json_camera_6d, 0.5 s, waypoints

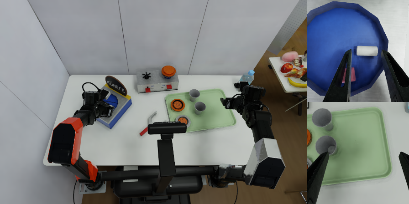R 374 -10 874, -2 -30 95, 100 0 2, 88. L -239 27 996, 29 -15 95, 90 37 -22, 38. Camera 955, 1 -53 -85
{"right": {"position": [0.374, -0.010, 0.874], "rotation": [0.005, -0.955, -0.297, 1.000, -0.001, 0.021], "gripper": 0.088}, "left": {"position": [-0.239, 0.027, 0.996], "rotation": [0.314, -0.918, -0.244, 0.905, 0.367, -0.216], "gripper": 0.038}}

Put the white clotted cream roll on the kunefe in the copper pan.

{"right": {"position": [0.374, -0.010, 0.874], "rotation": [0.005, -0.955, -0.297, 1.000, -0.001, 0.021], "gripper": 0.089}, "left": {"position": [-0.237, 0.028, 1.005], "rotation": [0.336, -0.907, -0.253, 0.887, 0.395, -0.239], "gripper": 0.038}}
